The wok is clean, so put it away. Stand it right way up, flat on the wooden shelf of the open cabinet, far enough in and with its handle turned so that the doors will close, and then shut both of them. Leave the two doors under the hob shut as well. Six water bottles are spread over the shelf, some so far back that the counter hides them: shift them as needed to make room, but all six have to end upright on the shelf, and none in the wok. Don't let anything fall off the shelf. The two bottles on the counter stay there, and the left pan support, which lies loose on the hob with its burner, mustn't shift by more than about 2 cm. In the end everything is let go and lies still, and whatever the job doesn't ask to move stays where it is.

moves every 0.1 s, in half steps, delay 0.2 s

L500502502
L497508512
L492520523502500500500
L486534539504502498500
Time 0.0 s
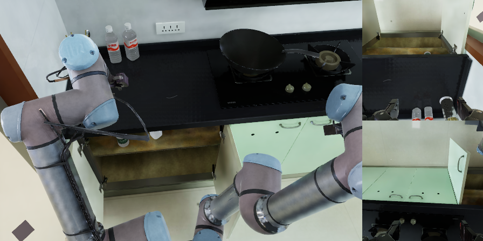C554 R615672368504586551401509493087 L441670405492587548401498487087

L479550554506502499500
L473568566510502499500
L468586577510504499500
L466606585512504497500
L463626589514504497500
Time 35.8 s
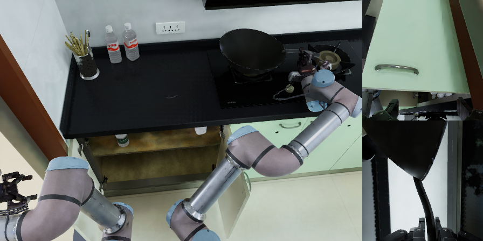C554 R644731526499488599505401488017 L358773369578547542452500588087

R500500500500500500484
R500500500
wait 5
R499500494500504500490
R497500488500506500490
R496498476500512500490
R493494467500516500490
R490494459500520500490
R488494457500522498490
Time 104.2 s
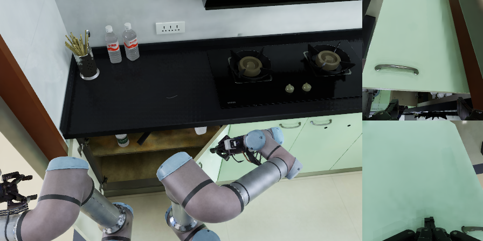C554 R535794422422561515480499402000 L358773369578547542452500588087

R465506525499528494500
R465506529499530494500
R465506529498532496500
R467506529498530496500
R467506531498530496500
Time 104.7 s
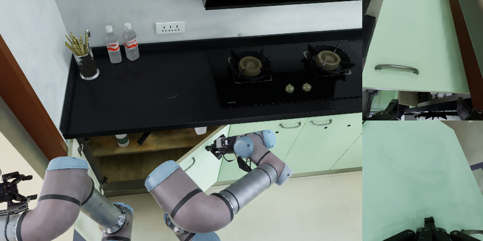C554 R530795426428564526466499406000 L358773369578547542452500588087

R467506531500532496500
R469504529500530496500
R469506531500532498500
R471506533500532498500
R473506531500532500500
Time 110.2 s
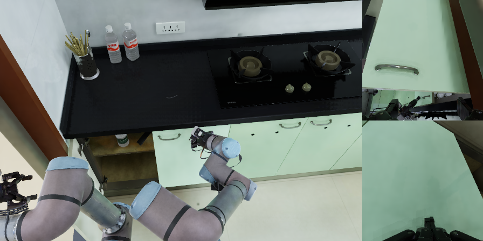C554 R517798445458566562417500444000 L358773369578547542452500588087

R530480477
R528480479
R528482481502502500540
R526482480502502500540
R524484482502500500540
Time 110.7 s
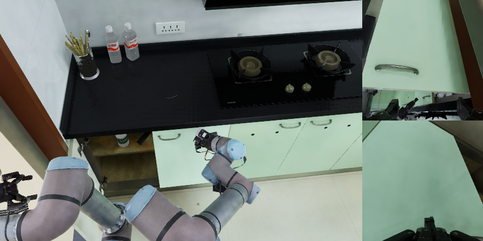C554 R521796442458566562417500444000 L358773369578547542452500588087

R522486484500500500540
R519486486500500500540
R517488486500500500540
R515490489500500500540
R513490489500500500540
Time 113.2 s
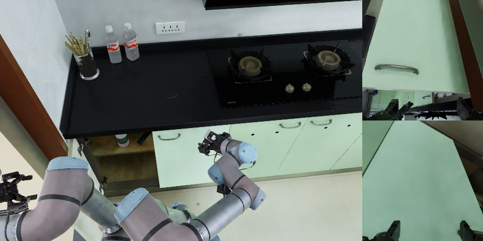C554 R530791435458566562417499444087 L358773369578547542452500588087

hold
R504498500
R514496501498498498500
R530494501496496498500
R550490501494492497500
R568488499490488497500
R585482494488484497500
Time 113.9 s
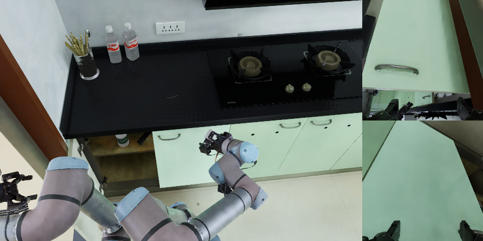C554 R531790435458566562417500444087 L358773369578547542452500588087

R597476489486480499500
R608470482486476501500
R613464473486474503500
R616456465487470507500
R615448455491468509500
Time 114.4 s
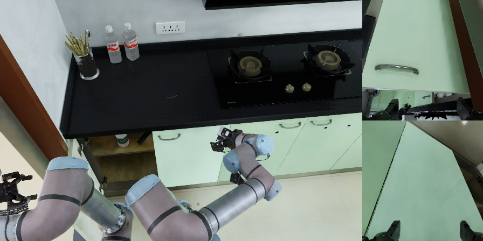C554 R544787434453570554422497437087 L358773369578547542452500588087

R610438446493466513500
R604430440496464516500
R595424435500464520500
R587420432504466520500
R577418433508468523500
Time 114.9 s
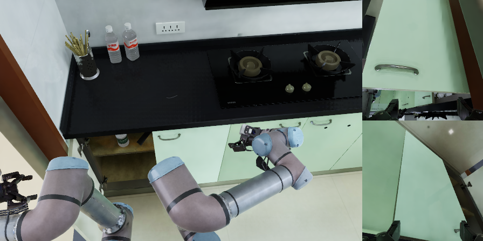C554 R561779428442570542434490425087 L358773369578547542452500588087

R569418436510470523500
R558422441512474521500
R549430447512478519500
R539442456510482517500
R527458469509488513500
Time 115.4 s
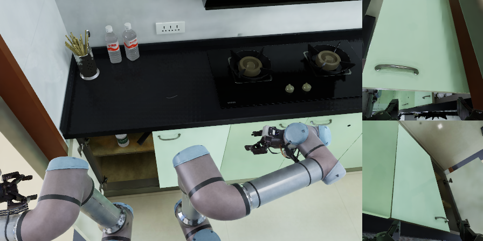C554 R573766418429561533449487415087 L358773369578547542452500588087

R518474480505492509500
R509486489504496504500
R505494494
R502498496
hold
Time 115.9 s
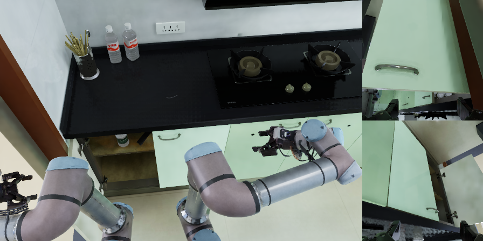C554 R576760414423555531455488412087 L358773369578547542452500588087

hold
hold
hold
hold
L503508508498498504460
L506516519495496506460
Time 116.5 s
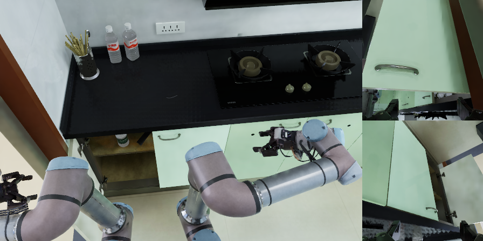C554 R577760413423555531455488411087 L358773369578547542452500588087

L508520523495494508460
L511524529495494510490
L511528531495492512460
L511528531495494512460
L513528531493492511460
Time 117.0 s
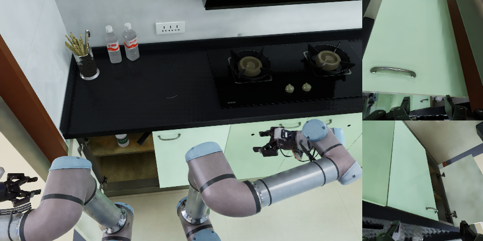C554 R577760413423555531455488411087 L359775371576549543451500587051

L513530531493492511460
L513526529493494509466
L515528532493494509482
L515528532493494509492
L515526530495494510493
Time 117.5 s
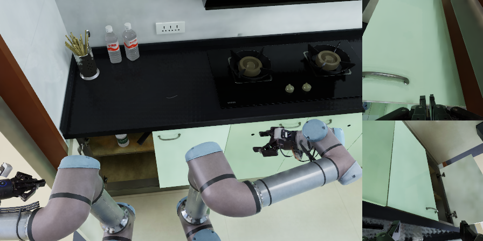C554 R577760413423555531455488411087 L361780376571555544447500585007

L517528530495494510500
L519528532495494510500
L519526530495494510500
L521526530495494510500
L523526530493494509500
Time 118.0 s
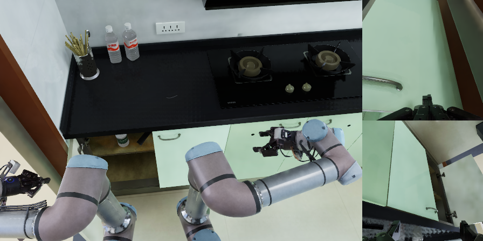C554 R577760413423555531455488411087 L363784380567560544445500583000

L522524526493494507500
L524524526493494507500
L526524527495494508500
L526522525495494508500
L530522523495496508500
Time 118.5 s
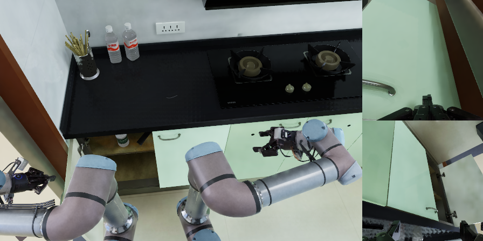C554 R577760413423555531455488411087 L366788385563564544442500582000

L534522523495496506500
L532520519497496506500
L536516518498496504500
L541514516498496504500
L539510512
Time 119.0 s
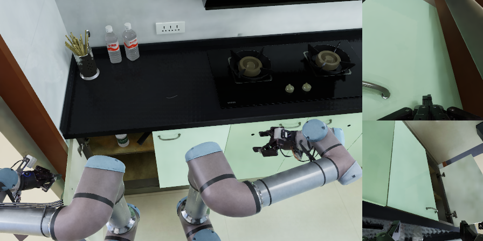C554 R577760413423555531455488411087 L371791388559567544440500580000

L541506510495496506500
L543504510493496507500
L541502508493494509500
L543502510493494509500
L545500510493492509500
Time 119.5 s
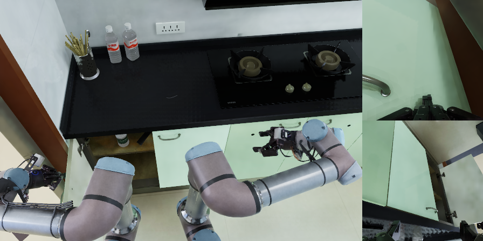C554 R577760413423555531455488411087 L377792390557569544439500579000

L541500510493492509500
L543500512493492509500
L543500514493492509500
L541500514493492507500
L541500516493492507500
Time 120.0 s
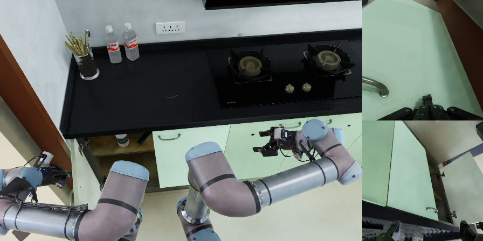C554 R577760413423555531455488411087 L383793391552574543436500577000

L540500518493490507500
L538502518493492507500
L538502520495490506500
L540502520495490506500
L538502520495490506500
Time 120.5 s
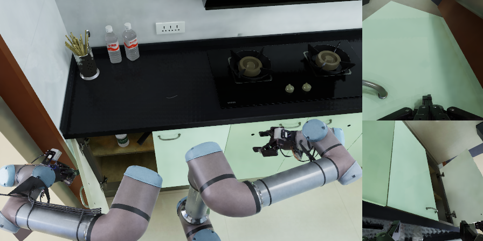C554 R577760413423555531455488411087 L389793394547577543432500574000

L538502522496490504500
L538502524496490504500
L536502524498492504500
L536502526498490504500
L535502528498490504500
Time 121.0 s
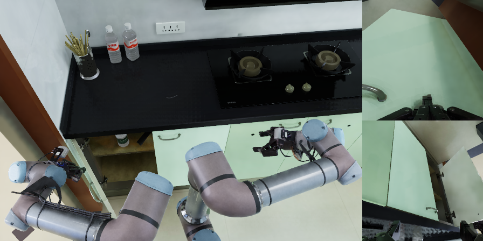C554 R577760413423555531455488411087 L395793397543580543429500570000

L533502527498490502500
L533502529498490502500
L533502531500490500500
L531502531500490500500
L531502533500488500500
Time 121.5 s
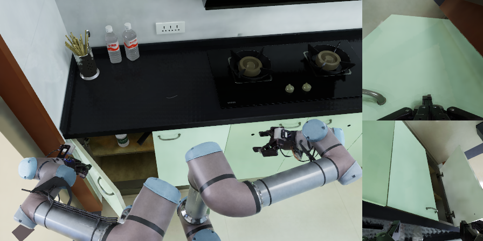C554 R577760413423555531455488411087 L400793401539581544425500566000

L531504533500488500500
L529504533500488500500
L529504535502488500500
L529504537502488498500
L527504535502488498500
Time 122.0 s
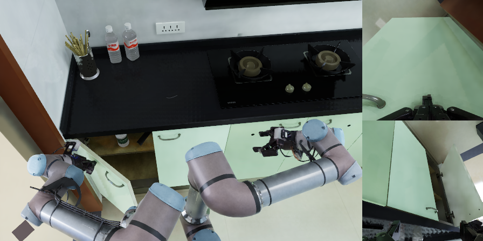C554 R577760413423555531455488411087 L404794406536581546421500562000

L527504537504486498500
L524506539504486496500
L523506536504486496500
L522506538506486497500
L522506540506486497500
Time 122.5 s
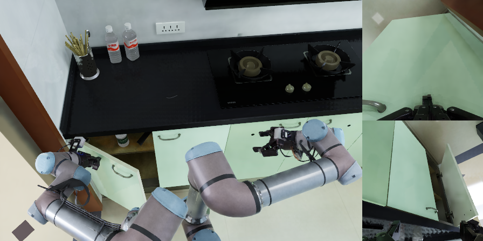C554 R577760413423555531455488411087 L408795411534580550417500556000

L520506538506488497500
L518506540507486495500
L518508542509486495500
L516508540509486495500
L514508540509486495500
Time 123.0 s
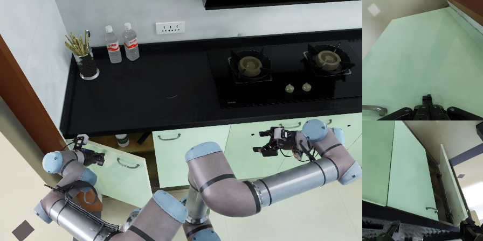C554 R577760413423555531455488411087 L411795417531578555413500550000

L512508537509488495500
L513506535509488495500
L511506531509490495500
L509506529506490497500
L507506527506490497500
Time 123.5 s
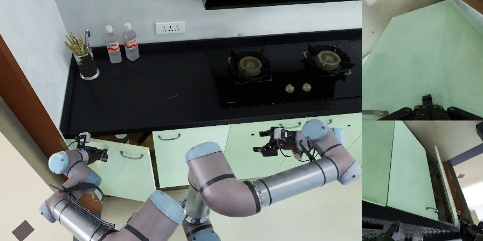C554 R577760413423555531455488411087 L413796423529574560410500544000

L505506527506490497500
L506506525506492497500
L504504522506492497500
L504504517506494497500
L503504514504494496500
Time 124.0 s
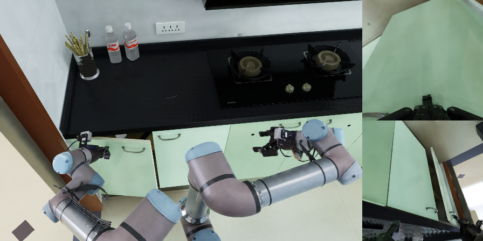C554 R577760413423555531455488411087 L414797427527572564408500539000

L503504514504496498500
L503504514504496498500
L503504512504496498500
L503504512504496498500
L503502510
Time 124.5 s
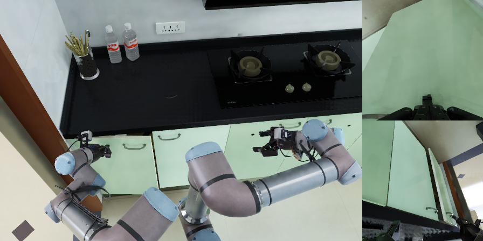C554 R577760413423555531455488411087 L414797430526570567407500537000

L501502508
L501502508502498498500
L501502508
L501502508502496498500
L501502508
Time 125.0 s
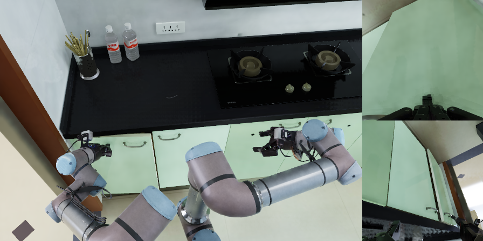C554 R577760413423555531455488411087 L414798431526568568406500535000

L503502508504496498500
L503504508
L503504508
L501504508504498498500
L501502508
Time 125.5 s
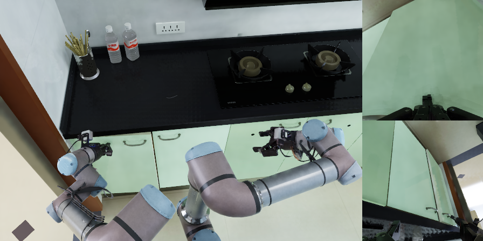C554 R577760413423555531455488411087 L414798432525567570406500533000

L501502508502496498500
L501502506
L502502504
hold
hold
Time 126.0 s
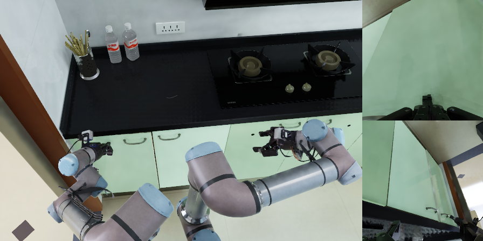C554 R577760413423555531455488411087 L414798433524566571405500532000

hold
hold
hold
hold
L500500502
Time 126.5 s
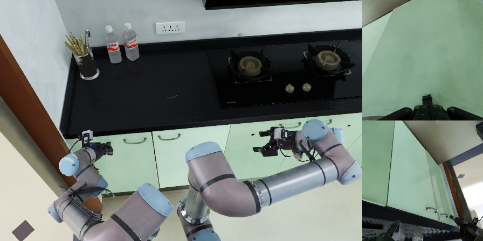C554 R577760413423555531455488411087 L414798434524566571405500532000

L500500504
L499500506
L500498504
L498498504
L498498502
L498498502
L495490491
L492484481
L490480475
L489476469
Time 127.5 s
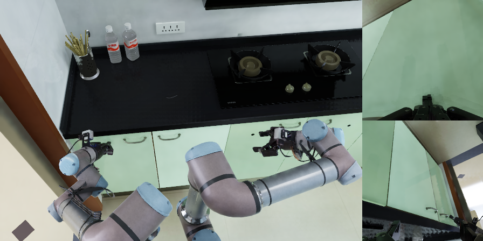C554 R577760413423555531455488411087 L414799434524566571405500532000

L489476465
L489476465
L490476463502500500540
L488476461500500500540
L490476461500500500540
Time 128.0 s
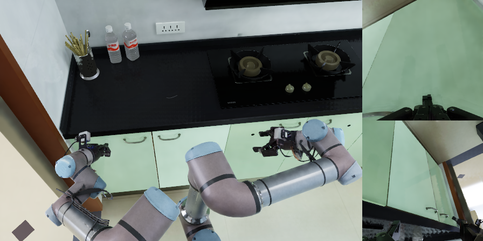C554 R577760413423555531455488411087 L412795430524566571405500532000

L490476461500500500540
L488474461500500500540
L488474463500500500540
L491480471500500500540
L494486481500500500540
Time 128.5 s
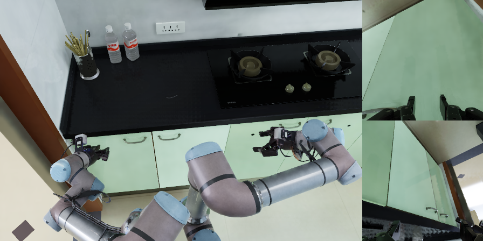C554 R577760413423555531455488411087 L411792424524566571405500532040

L497492490502500500534
L499496494502500500519
L500498498502500500508
L502500498500500500507
hold
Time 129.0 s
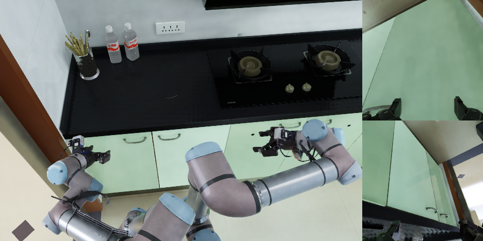C554 R577760413423555531455488411087 L410789421524566572405500531083

hold
hold
hold
hold
hold
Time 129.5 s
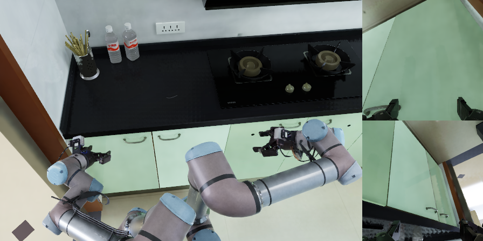C554 R577760413423555531455488411087 L410789421524566572405500532087

hold
hold
hold
hold
hold
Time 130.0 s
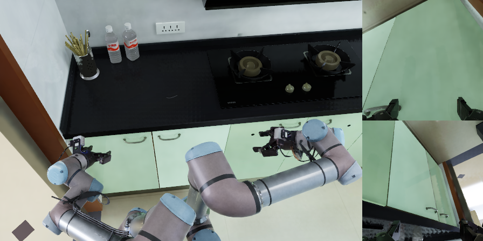C554 R577760413423555531455488411087 L410790421524566571405500531087

hold
hold
hold
hold
hold
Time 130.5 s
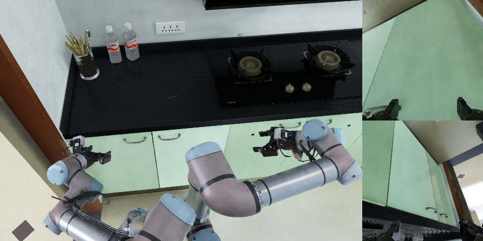C554 R577760413423555531455488411087 L410790421524566571405500531087

done
